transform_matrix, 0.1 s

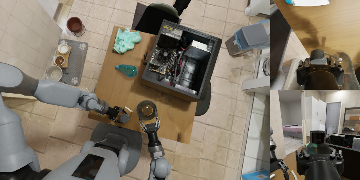R 339 -169 236, 90 42 -13, 43 -90 1, 77. L 248 -53 65, -19 -66 -72, 97 -25 -2, 60. Camera 325 -105 1015, 13 3 -99, 25 -97 0
right matrix: 0.114 0.426 0.898 0.339 0.061 -0.905 0.422 -0.169 0.992 0.007 -0.129 0.236; gripper: 0.077
left matrix: 0.162 0.969 -0.187 0.248 0.705 -0.247 -0.664 -0.053 -0.690 -0.024 -0.724 0.065; gripper: 0.060

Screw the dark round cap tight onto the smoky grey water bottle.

right matrix: 0.121 0.427 0.896 0.339 0.063 -0.904 0.422 -0.170 0.991 0.006 -0.136 0.234; gripper: 0.053
left matrix: 0.013 0.987 -0.161 0.255 0.742 -0.117 -0.660 -0.051 -0.670 -0.111 -0.734 0.129; gripper: 0.040
